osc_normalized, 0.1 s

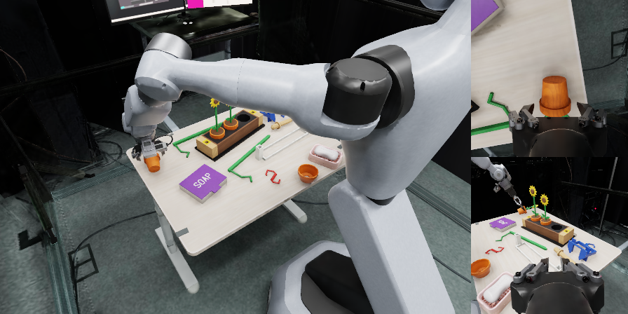R 388 -333 210, 53 72 -45, 80 -59 0, 23. L 648 415 45, 43 -10 -90, 23 97 0, 83. Camera -252 611 825, 62 -41 -67, -56 -83 -1

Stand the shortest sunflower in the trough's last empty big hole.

[0.000, 0.000, 0.000, 0.000, 0.000, 0.000, 0.46, 0.008, 0.002, -0.012, 0.000, 0.000, 0.000, -0.86]
